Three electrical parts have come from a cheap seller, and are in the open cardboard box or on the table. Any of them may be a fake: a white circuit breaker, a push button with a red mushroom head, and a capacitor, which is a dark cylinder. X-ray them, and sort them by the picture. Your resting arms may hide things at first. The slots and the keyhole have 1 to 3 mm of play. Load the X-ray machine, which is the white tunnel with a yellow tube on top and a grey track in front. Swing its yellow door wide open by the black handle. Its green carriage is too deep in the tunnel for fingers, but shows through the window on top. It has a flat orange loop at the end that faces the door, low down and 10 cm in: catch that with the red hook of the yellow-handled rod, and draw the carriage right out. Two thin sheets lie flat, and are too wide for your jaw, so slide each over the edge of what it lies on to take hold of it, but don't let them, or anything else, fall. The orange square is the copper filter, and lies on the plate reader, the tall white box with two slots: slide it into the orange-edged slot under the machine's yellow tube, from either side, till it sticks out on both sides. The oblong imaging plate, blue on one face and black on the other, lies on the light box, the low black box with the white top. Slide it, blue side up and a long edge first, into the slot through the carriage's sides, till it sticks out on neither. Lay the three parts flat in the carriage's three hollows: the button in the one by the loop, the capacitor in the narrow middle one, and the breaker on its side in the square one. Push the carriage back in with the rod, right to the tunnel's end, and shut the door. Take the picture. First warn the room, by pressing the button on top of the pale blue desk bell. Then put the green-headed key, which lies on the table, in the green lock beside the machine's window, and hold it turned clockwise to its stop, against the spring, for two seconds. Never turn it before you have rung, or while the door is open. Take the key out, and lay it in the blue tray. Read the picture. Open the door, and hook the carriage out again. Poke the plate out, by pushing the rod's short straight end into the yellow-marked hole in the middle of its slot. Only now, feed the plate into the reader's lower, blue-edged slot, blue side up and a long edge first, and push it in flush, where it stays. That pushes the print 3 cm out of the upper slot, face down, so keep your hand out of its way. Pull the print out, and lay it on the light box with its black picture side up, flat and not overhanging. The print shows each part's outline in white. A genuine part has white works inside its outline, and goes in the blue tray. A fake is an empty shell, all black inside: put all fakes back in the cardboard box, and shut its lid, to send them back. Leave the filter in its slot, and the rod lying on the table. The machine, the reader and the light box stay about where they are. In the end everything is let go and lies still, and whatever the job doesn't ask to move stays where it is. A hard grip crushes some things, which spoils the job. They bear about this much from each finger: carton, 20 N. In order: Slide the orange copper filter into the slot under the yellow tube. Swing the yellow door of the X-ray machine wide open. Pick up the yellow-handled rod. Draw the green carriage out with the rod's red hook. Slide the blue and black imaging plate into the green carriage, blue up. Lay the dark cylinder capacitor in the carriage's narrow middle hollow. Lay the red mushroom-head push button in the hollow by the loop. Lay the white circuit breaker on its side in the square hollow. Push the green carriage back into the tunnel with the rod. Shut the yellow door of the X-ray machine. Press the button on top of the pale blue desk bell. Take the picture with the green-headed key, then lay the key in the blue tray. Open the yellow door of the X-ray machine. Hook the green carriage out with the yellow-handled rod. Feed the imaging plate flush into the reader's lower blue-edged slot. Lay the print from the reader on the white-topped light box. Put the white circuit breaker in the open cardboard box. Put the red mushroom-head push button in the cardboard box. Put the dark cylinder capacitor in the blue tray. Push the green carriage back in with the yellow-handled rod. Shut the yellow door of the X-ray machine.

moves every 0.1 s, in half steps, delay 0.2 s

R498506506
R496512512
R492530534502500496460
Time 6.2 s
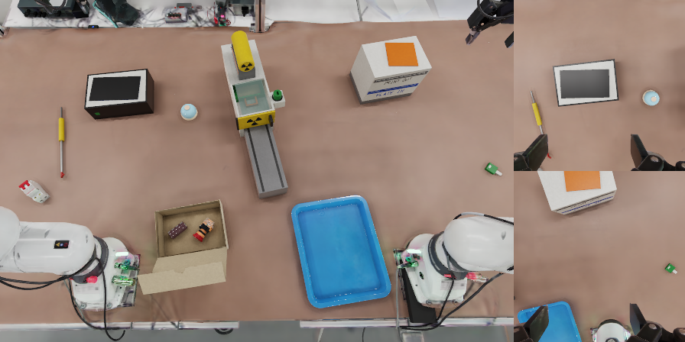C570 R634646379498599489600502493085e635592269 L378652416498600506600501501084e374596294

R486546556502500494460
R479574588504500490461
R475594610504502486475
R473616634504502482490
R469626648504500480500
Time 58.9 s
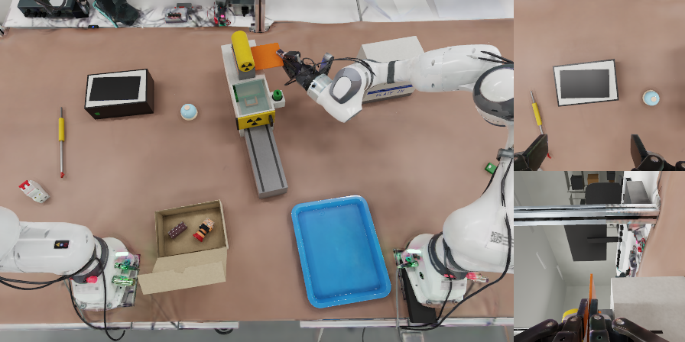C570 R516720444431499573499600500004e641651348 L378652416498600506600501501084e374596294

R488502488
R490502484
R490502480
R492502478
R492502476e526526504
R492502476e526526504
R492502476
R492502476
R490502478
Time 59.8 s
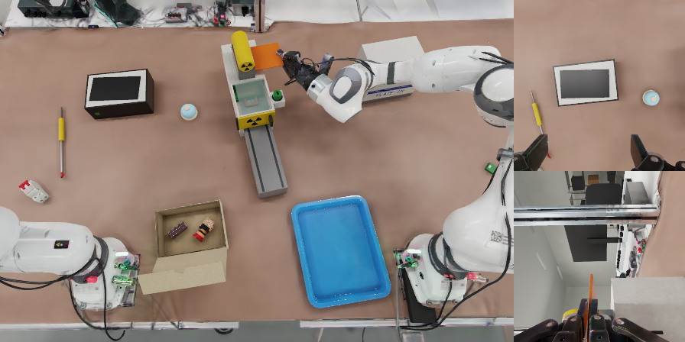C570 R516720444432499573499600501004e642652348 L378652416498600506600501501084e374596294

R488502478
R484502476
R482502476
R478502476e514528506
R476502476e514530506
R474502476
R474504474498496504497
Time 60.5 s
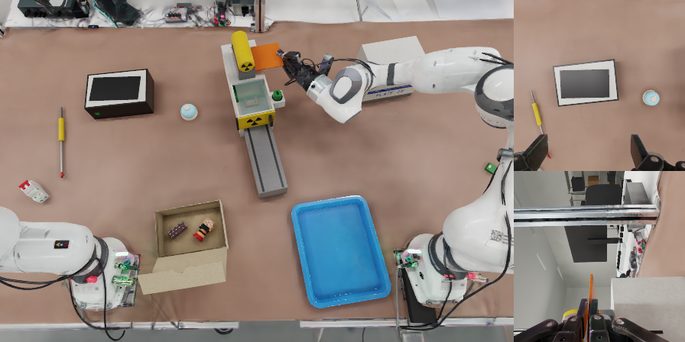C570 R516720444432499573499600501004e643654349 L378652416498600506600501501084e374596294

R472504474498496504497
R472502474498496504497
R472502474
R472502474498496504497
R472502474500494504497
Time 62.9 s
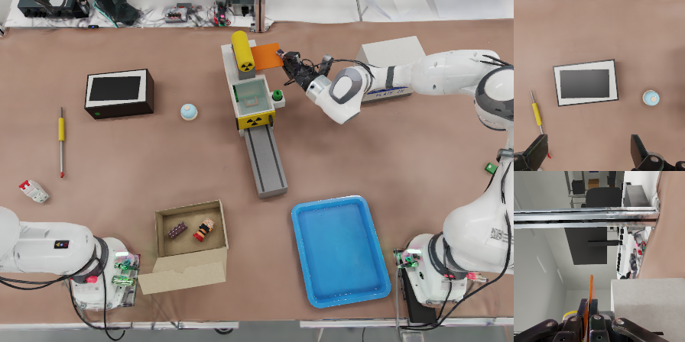C570 R516720444433499575499600501004e645656349 L378652416498600506600501501084e374596294

R512504498500506504497
R512504498500506504497e528534502
R508504498500506504497e526538504
R504504496500506504497
R500504496498504504497
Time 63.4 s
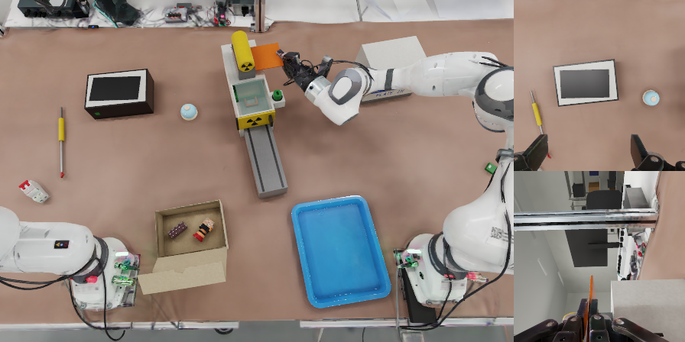C570 R516720444435498576499600501004e645658349 L378652416498600506600501501084e374596294

R496504494
R492502494
R488502492e512538504
R488502492e514542504
R486504492
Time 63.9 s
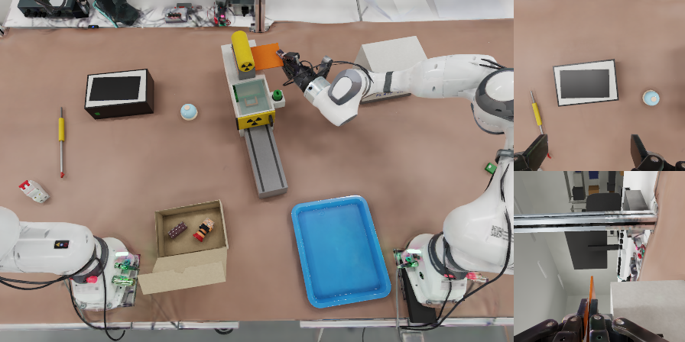C570 R516720444436499577499600501004e646660350 L378652416498600506600501501084e374596294

R486504490
R486504490
R488504490
R488504488
R488502486
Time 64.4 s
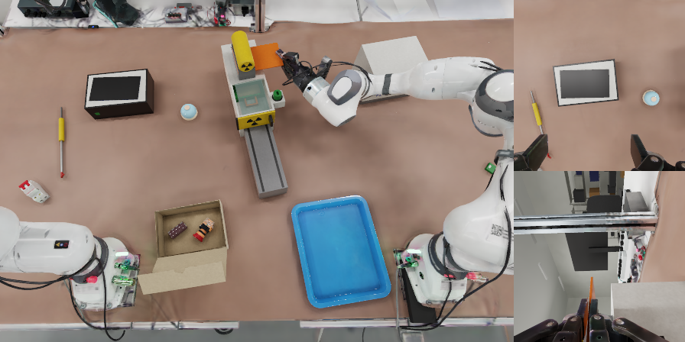C570 R516720444437498578498600501004e647663350 L378652416498600506600501501084e374596294

R490502484
R490502480
R492504476e522534500
R494504474e526536500
R494504472
R494504472
R494504472
R492502472
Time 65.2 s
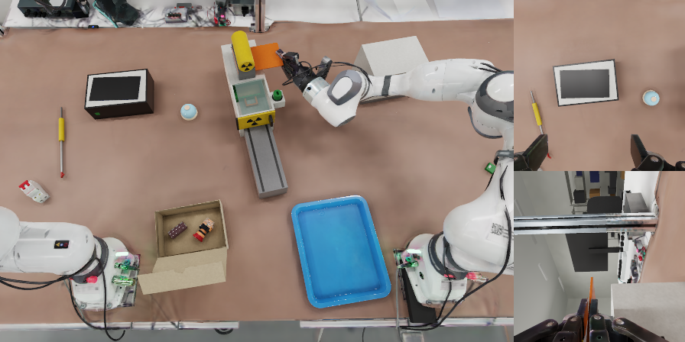C570 R516720444438498578498600501004e648664350 L378652416498600506600501501084e374596294

R490502474
R488502474
R486502474
R482502472
R480502472e510528500
R478502472e510530500
R476502472
R474502470
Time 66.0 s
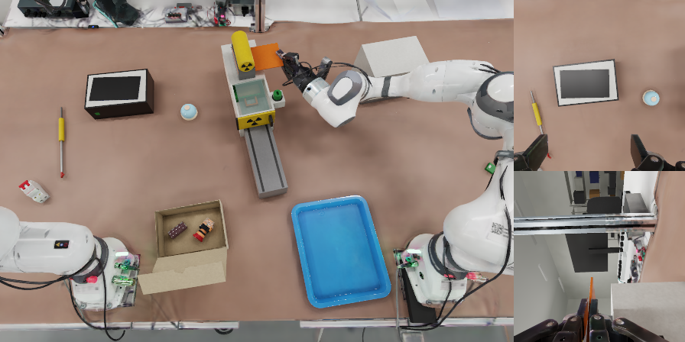C570 R516720444438498578498600501004e649666350 L378652416498600506600501501084e374596294

R474502470498494504497
R474502470500494504497
R474502470500494502497
R474502470500494502497
R474502470500494502497
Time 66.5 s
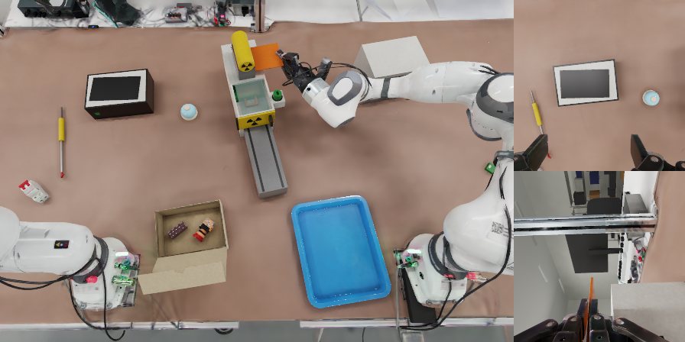C570 R516720444438498579498600501004e649667350 L378652416498600506600501501084e374596294

R474502470500494502497
R474502470500494502497
R474502470500494502497
R474502470500494504497
R474502470498494504497
R474502470498494504497
R474502470498494504497
R474502470500494504497
R474502470500494502497
R476502472
R476502472500496502497
R480500474498498504497
R484500478
R490498480498502504497
R494498484500504504497
R500496486500506504497
R504496490500506504497
R508494492500508504497
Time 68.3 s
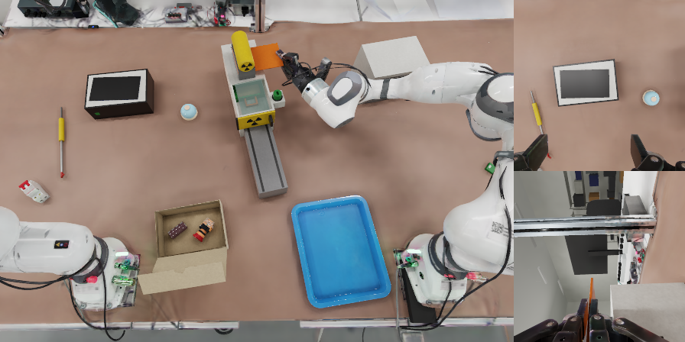C570 R516720444440499580498600501004e649667350 L378652416498600506600501501084e374596294

R512494496500508504497
R514494498500508504497
R514492498500508504497
R510492498500508504497e520528498
R506492498500506504497e516530498
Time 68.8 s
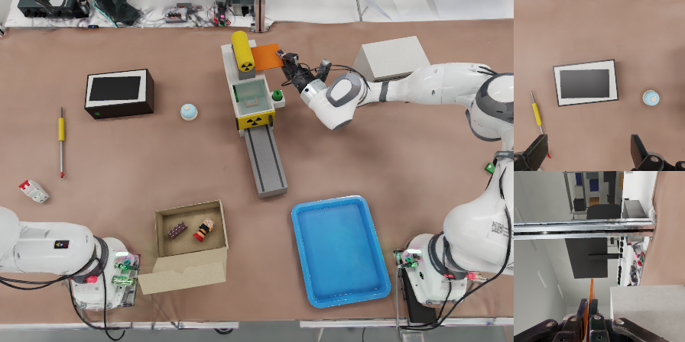C570 R517720444442499581499600500004e650667350 L378652416498600506600501501084e374596294

R502494498500506504497
R496494496500504506497
R494494494500504506497
R490496492500502506497
R488494492
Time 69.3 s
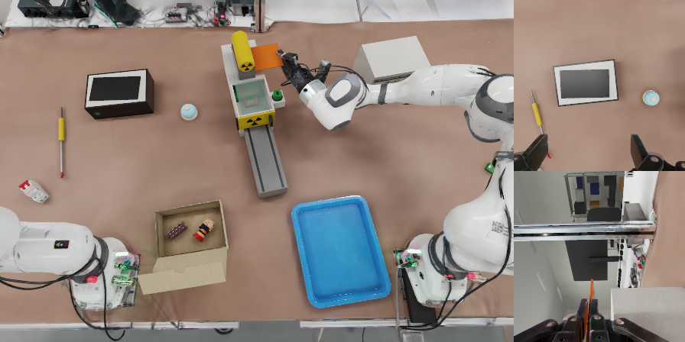C570 R517720444444499583499600501004e650669350 L378652416498600506600501501084e374596294

R488494492
R488494492
R488494492
R488494492
R488494492
R488496490
R488496486
R490496482
R492494480
R492494476
R494494474
R492494474
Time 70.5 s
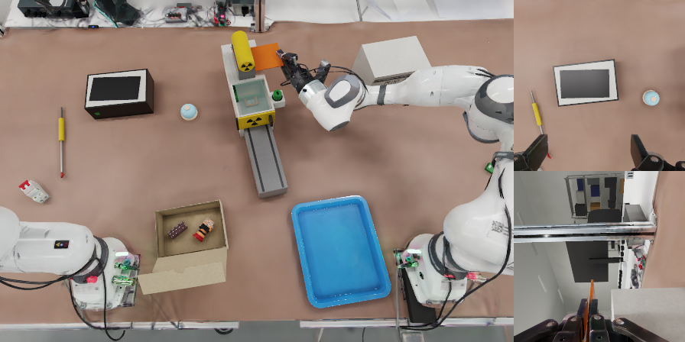C570 R517720444444498583499600501004e650669350 L378652416498600506600501501084e374596294

R492494476
R492496476
R490496476
R488496474
R486496474
R482496474
R480494474
R478496474
R476494472
R474494472
R474494472
R474494472
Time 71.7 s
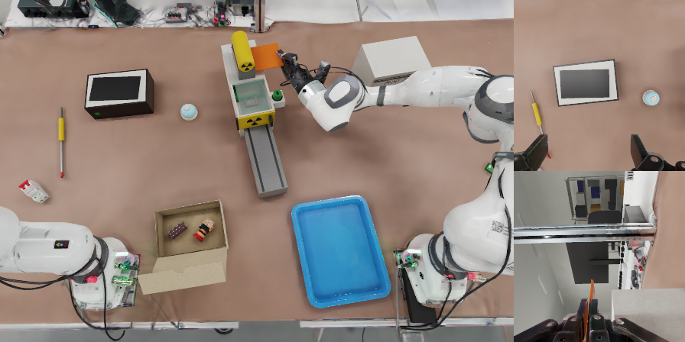C570 R517720444445498584498600501004e650670350 L378652416498600506600501501084e374596294

R474494472
R474494472
R474494472
R474496472
R474496472
R474496472
R474496472
R474494472
R474494472
R474494472
R474496472
R474496472
R476496474
R476496474498494504497
R480496478498494504497
R484496482498492504497
R490496488498490504497
R496496492498486504497
R502496496500486504497
R508496500500486506497
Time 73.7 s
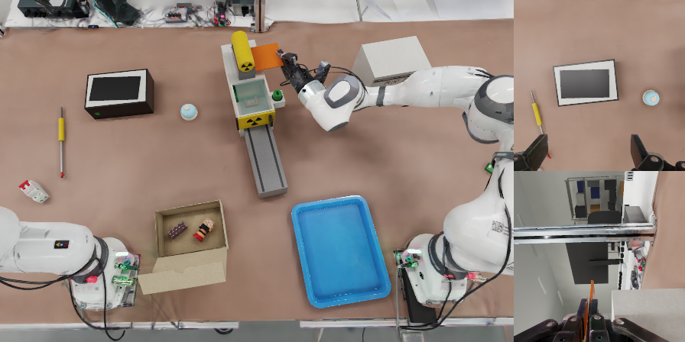C570 R516720445445499583499600500004e650670350 L378652416498600506600501501084e374596294

R514496504502486506497
R522496508502486508497
R524496512502486508497
R528494516502488508497
R528494516502492508497e516496496
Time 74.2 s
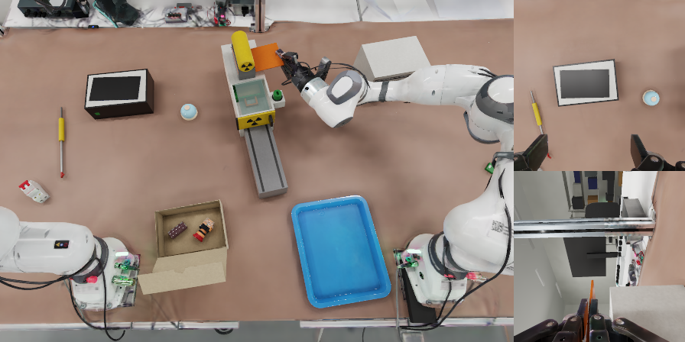C570 R516721445439500579499600500004e650670350 L378652416498600506600501501084e374596294

R528492518502494508497e516494496
R526492514502496506497
R526494514502498506497
R526494512
R526494512502498506497
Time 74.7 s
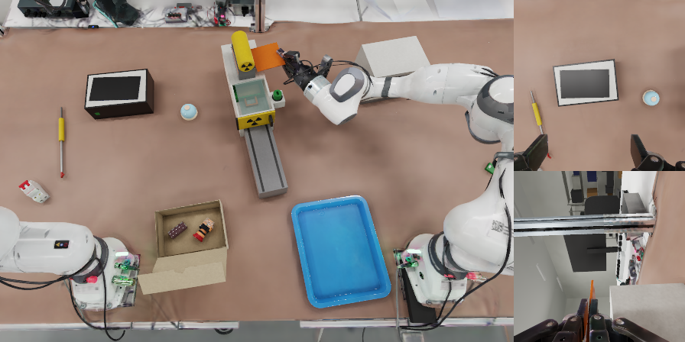C570 R517721446437500578498600499004e651670350 L378652416498600506600501501084e374596294

R524494512502498506497
R524494512
R520494510
R512496506
R500496500
R490496496
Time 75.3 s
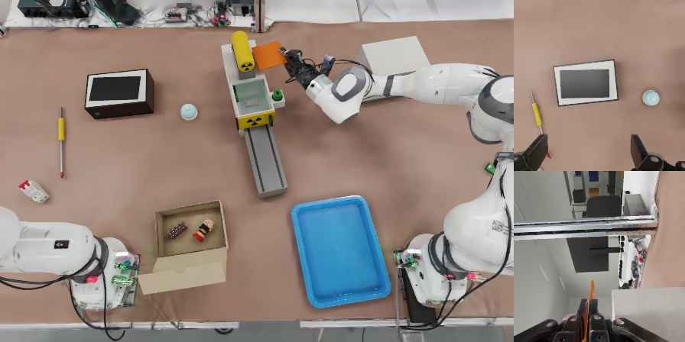C570 R520720447437498578496600500004e652670350 L378652416498600506600501501084e374596294

R486496494
R484496494
R482496494
R484496494
R486496496
R488496498
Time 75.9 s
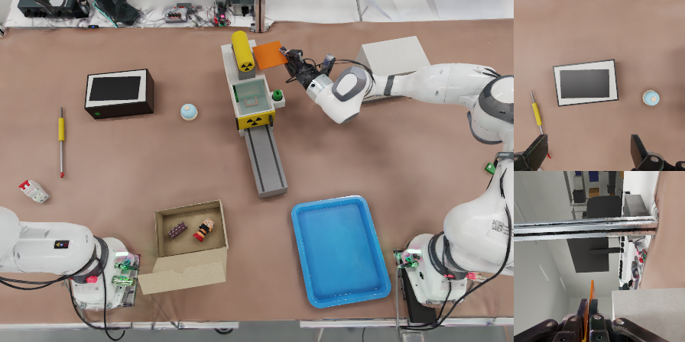C570 R519720447437498577496600500004e652670350 L378652416498600506600501501084e374596294

R490496498
R490496500
R492496500
R494496502
R498498502
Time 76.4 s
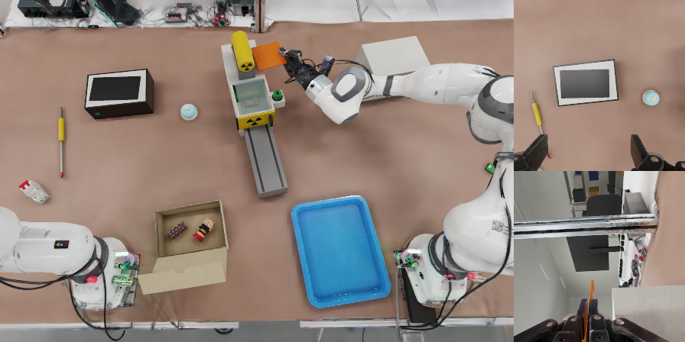C570 R518720446436498577496600500004e651670350 L378652416498600506600501501084e374596294

hold
hold
R502504502
hold
hold
hold
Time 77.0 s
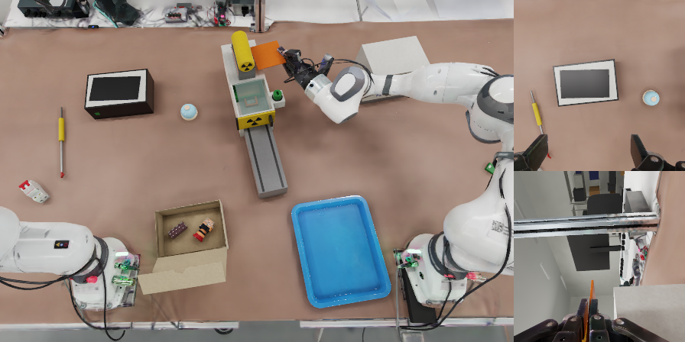C570 R518720447436497577496600500004e651669350 L378652416498600506600501501084e374596294

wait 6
R498500500
R494500498
R492500498
R490502498
R488502500500498500497
R488502500
R488502500
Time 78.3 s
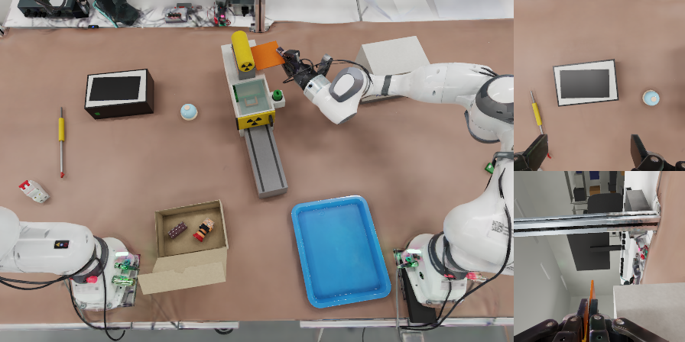C570 R516720446436497577496600500004e650669350 L378652416498600506600501501084e374596294

R490502498
R492502498
R494502500
hold
hold
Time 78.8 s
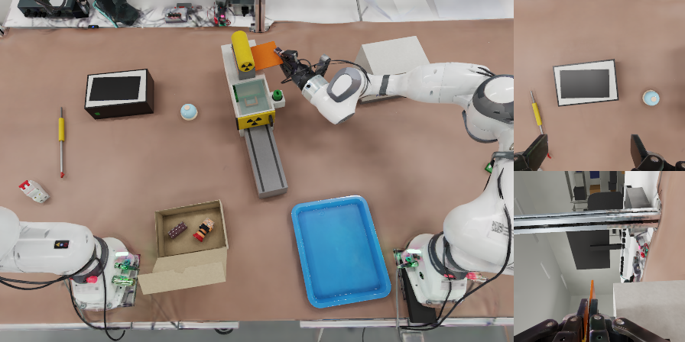C570 R515720446436497577496600500004e648669351 L378652416498600506600501501084e374596294

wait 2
R500502502
R500502504
R500502508
R498502512
R498502512
R498502510
R498502506
R498502504
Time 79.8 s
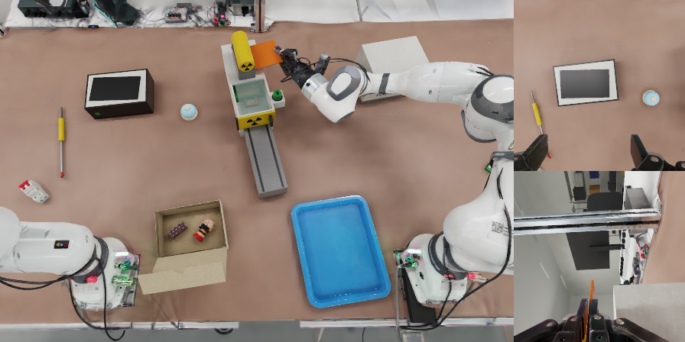C570 R514720448436497577496600500004e647670351 L378652416498600506600501501084e374596294

R498502504
R496502504
R494502502
R494502502
R492502500
R490502500e488498502
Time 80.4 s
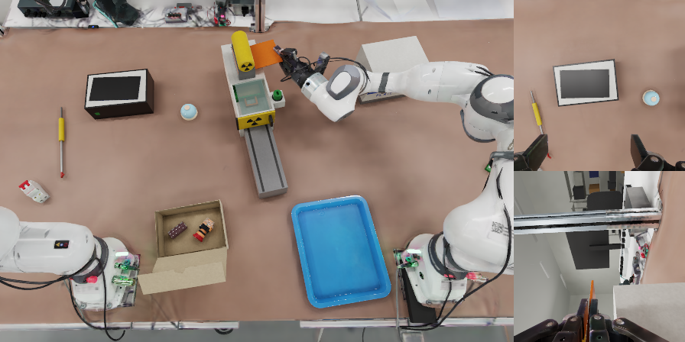C570 R514720448435497576496600500004e647670351 L378652416498600506600501501084e374596294

R490502498e488498502
R490502498
R494502500
R498502500
hold
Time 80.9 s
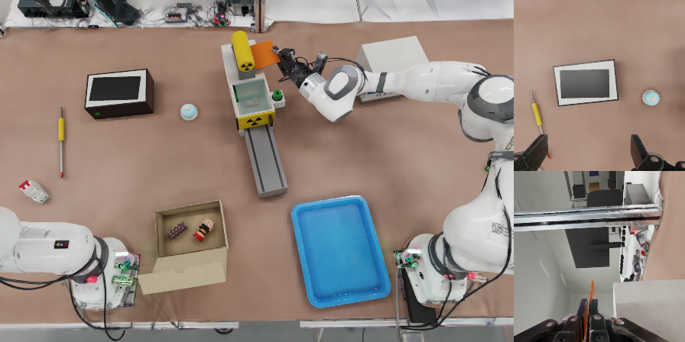C570 R512720448435497576496600500004e645670351 L378652416498600506600501501084e374596294

hold
R504502500
R504502500
R504502500
hold
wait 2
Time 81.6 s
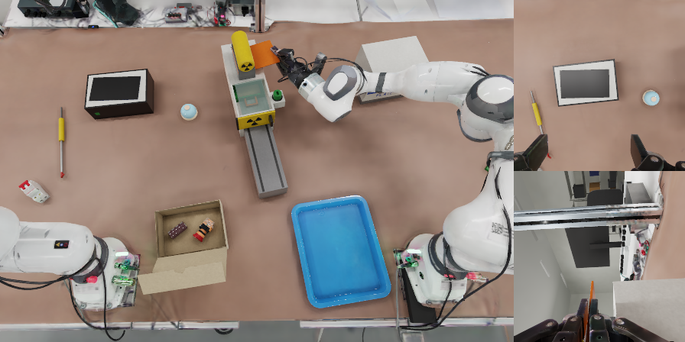C570 R511720448435497576496600500004e645670351 L378652416498600506600501501084e374596294

hold
hold
hold
hold
R504500496
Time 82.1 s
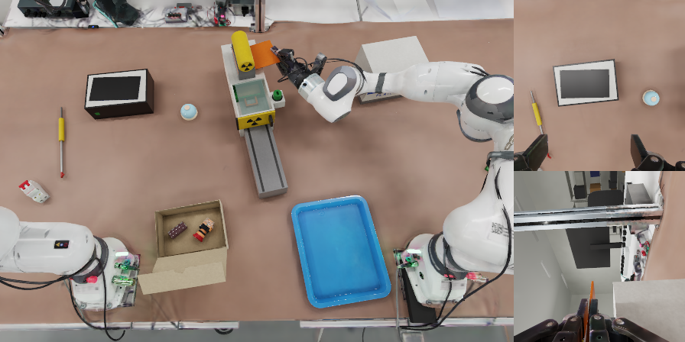C570 R512720448435497576495600501004e645670351 L378652416498600506600501501084e374596294

R504500494500506500497
R504500490500510500497
R504498486500512498497
R504498484502514496497
R502496484502514496497
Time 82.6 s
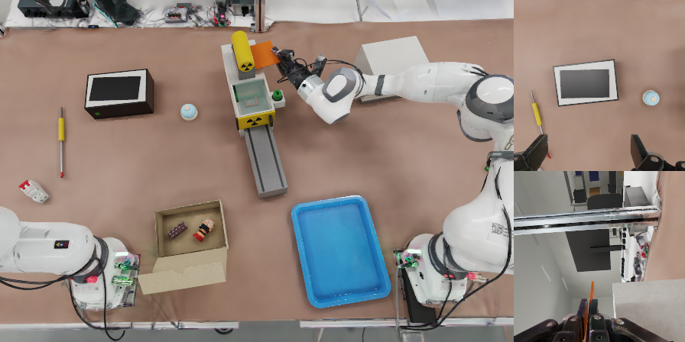C570 R512720447439497579494600500004e645670351 L378652416498600506600501501084e374596294

R502496484502512496497
R498496484502508496497
R494496486502506496497e510520500
R492496488e508522500
R490496490
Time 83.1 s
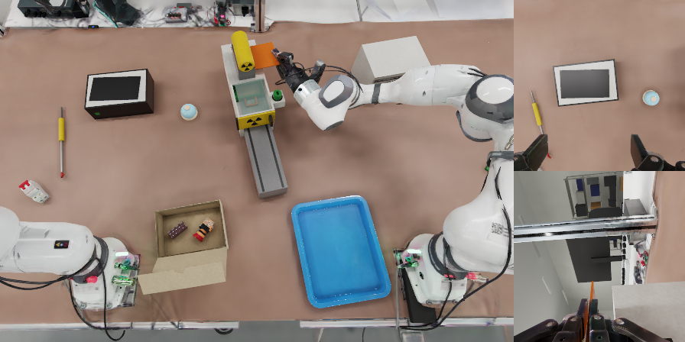C570 R513720446445496583494600500004e645669351 L378652416498600506600501501084e374596294

R492498492
R492498492
R492498494
R490498492
R488500494
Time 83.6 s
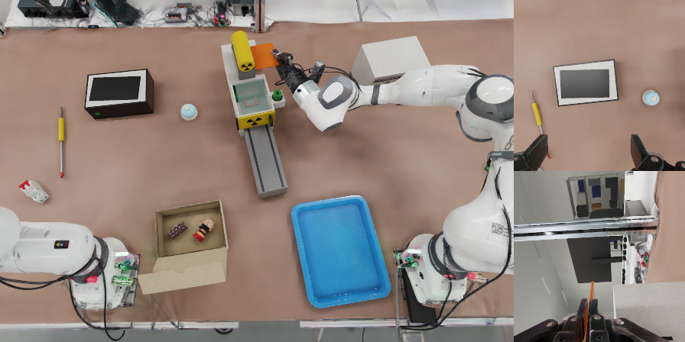C570 R512720445445496584495600501004e645670351 L378652416498600506600501501084e374596294

R488500494
R486500494
R482500494
R480500494
R478500494
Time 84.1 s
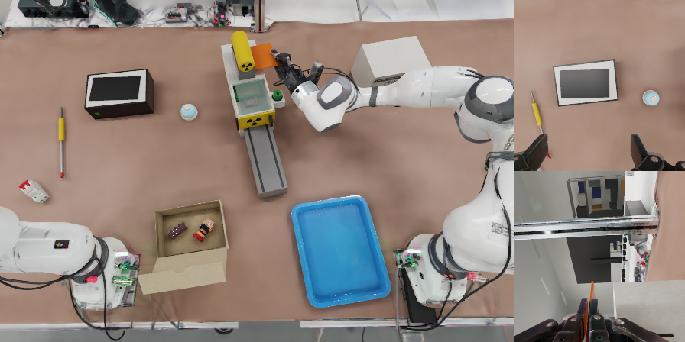C570 R511720444446497584496600501004e645671351 L378652416498600506600501501084e374596294

R478500494
R476500494
R478500494
R478500494
R478500494
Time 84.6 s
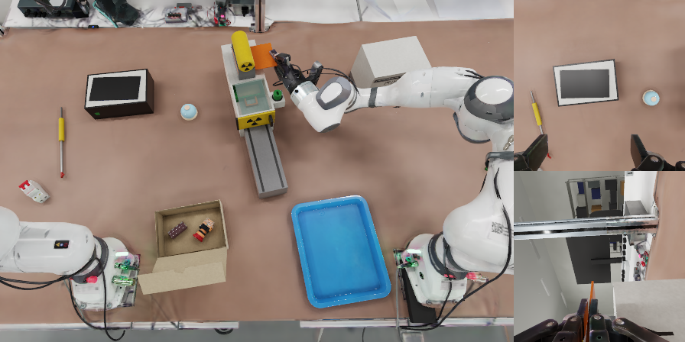C570 R510720444446497584496600501004e644672351 L378652416498600506600501501084e374596294

R478500494
R480500496
R484502496
R492502500
hold
R504500504
R506500504
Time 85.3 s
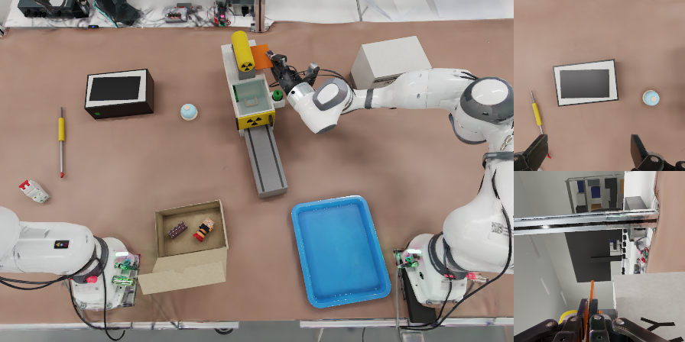C570 R507720443446497584495600501004e643673351 L378652416498600506600501501084e374596294

R506500504
R508500504
R508498504
R508498502
R506500502
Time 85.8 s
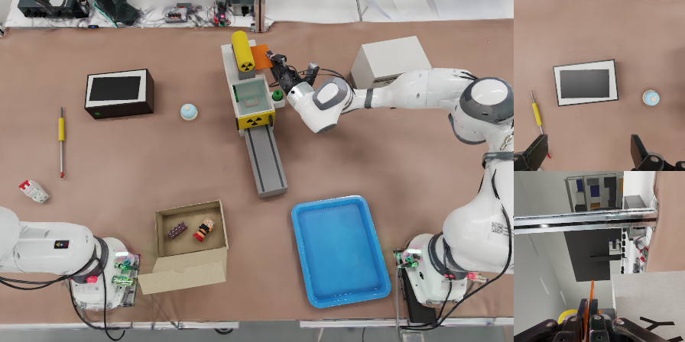C570 R507720443445497584496600500004e643673351 L378652416498600506600501501084e374596294

R506500500
R504498500
R504498500
R504498500502500500514
R504498500502500500511
R502500500500500500511
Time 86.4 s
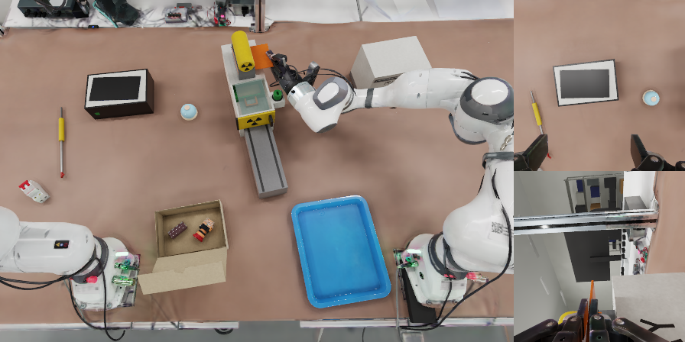C570 R508720444445497584496600501004e643673351 L378652416498600506600501501084e374596294

R500500498
R498500494
R496500494
R496500494
R496500494
R498500496
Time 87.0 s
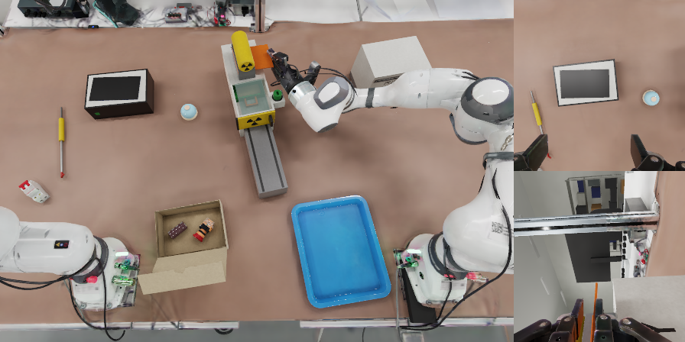C570 R508720444446497584496600501014e643673351 L378652416498600506600501501084e374596294

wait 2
R500498500500498500500
hold
R500498500500492500500
R500498500500488500500
R500498502500484500500
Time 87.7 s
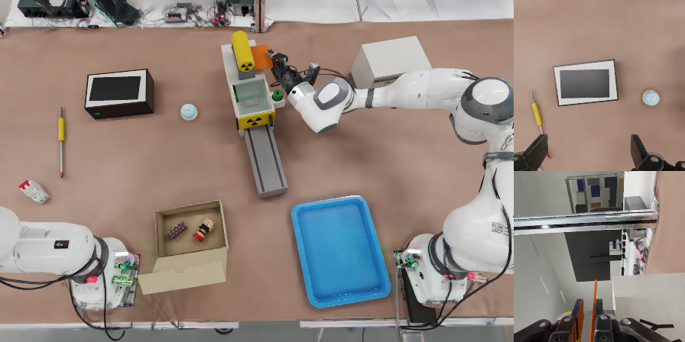C570 R508720443445497583496600501014e644673351 L378652416498600506600501501084e374596294

R502496506500482502500
R502494508500480502500
R500494508500480502500
R498494508498480502500
R498494508498480502500
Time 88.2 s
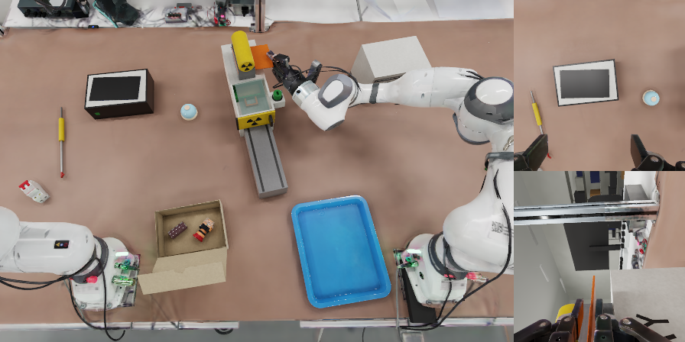C570 R508721442436497577497600501014e645672351 L378652416498600506600501501084e374596294

R496494508498480502500e490478500
R498494508498480502500e488476500
R498494508498480502500
R498496508498480500500
R498500508498480500500
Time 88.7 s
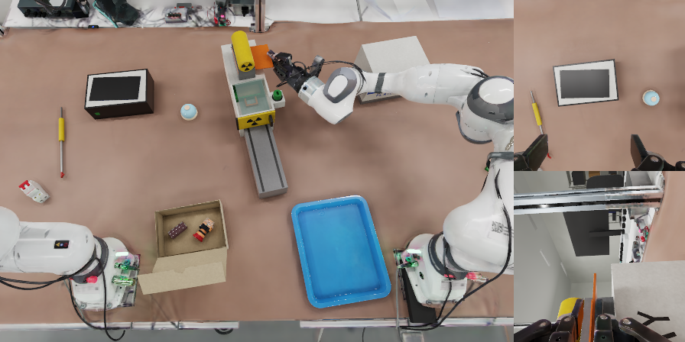C570 R508720442428496569495600501014e646671351 L378652416498600506600501501084e374596294

R498502508498482500500
R496500508498486500500e484482500
R496500508498490500500e484482500
R494500506498494500500
R494500506498494498500
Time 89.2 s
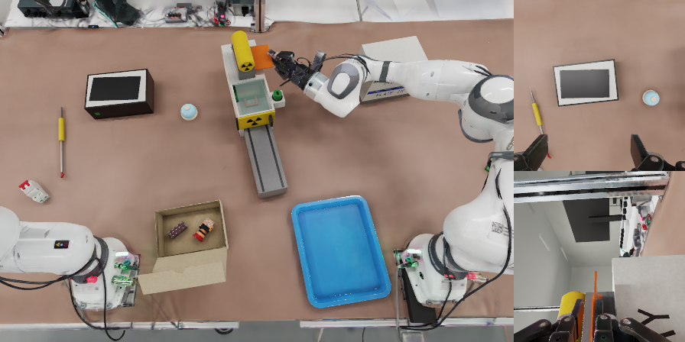C570 R509720442421496562495600501014e646670351 L378652416498600506600501501084e374596294

R492502506
R490502504
R490500506
R492500506
R496500504498500498486
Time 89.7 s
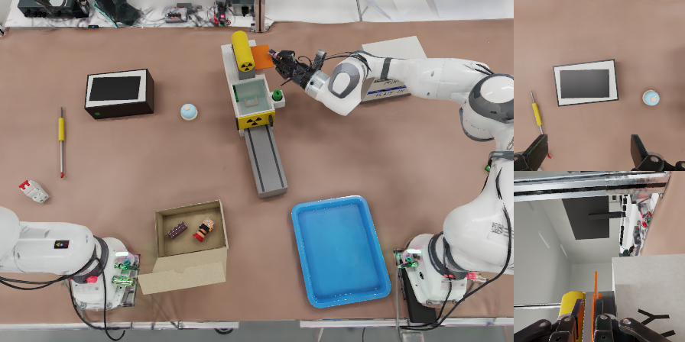C570 R508720442420496560495600500014e645668351 L378652416498600506600501501084e374596294

R500502502498500500486
R502502502500502500487
R504502502
hold
hold
